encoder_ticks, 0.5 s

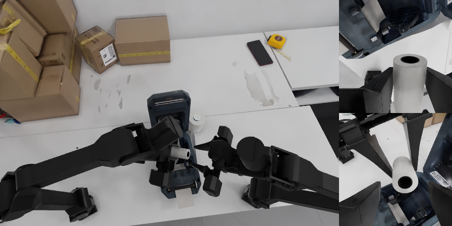R joints 15 35 42 -36 1 0, 98 -81 250, 35 81 -48, 92 -40 0, 49. L joints -6 81 76 -53 0 -143, 119 -28 222, 17 -51 -84, 92 -21 32, 27. Camera -81 3 851, 48 -2 -88, -6 -100 -1
2220,2441,2527,1638,2059,2051,49,1981,2967,2913,1448,2052,420,27

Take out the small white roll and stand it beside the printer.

2200,2494,2486,1732,2037,2037,50,1981,2967,2913,1448,2052,420,13
